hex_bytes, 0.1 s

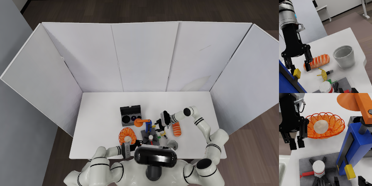R 105 1183 430, -57 82 -1, -6 -3 100, 42. L 11 1207 303, 85 44 29, 9 43 -90, 19. Camera 1311, -2 85 53, 100 2 0

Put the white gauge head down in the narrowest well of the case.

7B47648397368758FE4478157FA8147F3809814B08
